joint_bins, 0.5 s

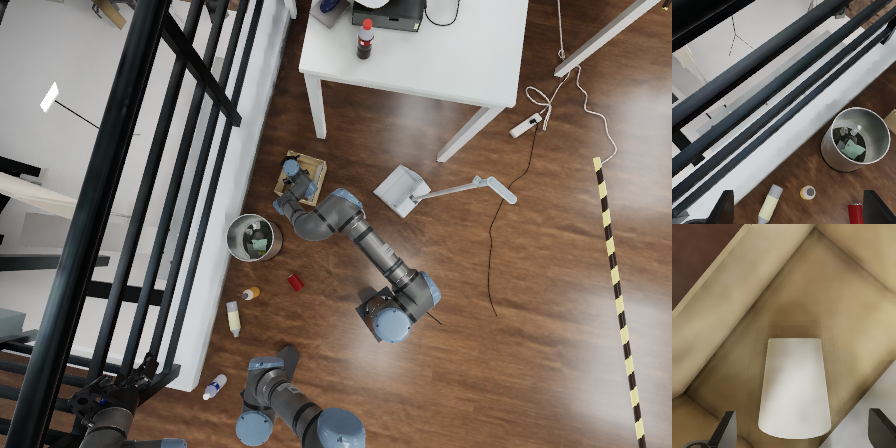R joints -83 -182 -53 -32 89 18, 770 -327 112, 5 -1 -100, -20 -98 0, 88. L joints -44 -53 -110 -87 69 42, 374 338 976, 49 0 -87, 0 -100 0, 88. Camera 302 -260 1837, 8 -6 -99, -58 -82 0

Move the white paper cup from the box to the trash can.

128 116 141 129 128 130 255 128 128 128 128 128 128 255
